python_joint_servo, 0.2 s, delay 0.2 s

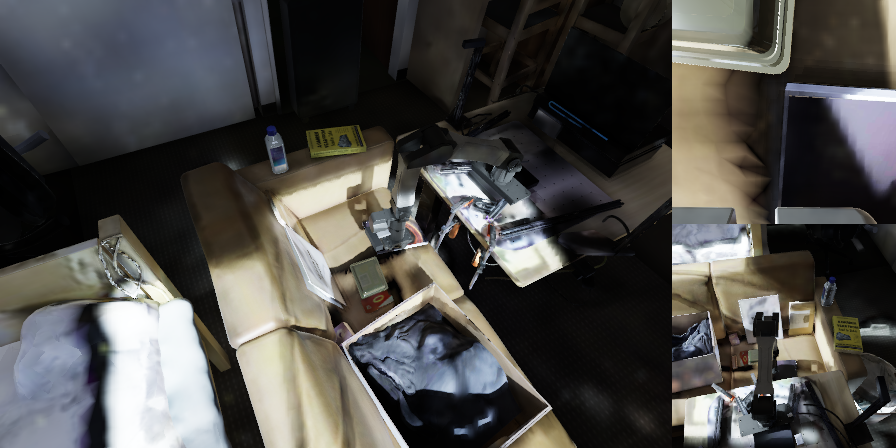R joints -16 160 70 0 -6 -8, 274 -69 -276, 2 10 -100, -14 -98 -10, 0. Camera 853 442 877, -29 -51 -81, -87 49 0
arm.servo_j([-0.284, 2.791, 1.216, -0.004, -0.100, -0.139])
arm.gripper.move(0.000)

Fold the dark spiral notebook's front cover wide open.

arm.servo_j([-0.321, 2.692, 1.173, -0.039, -0.072, -0.180])
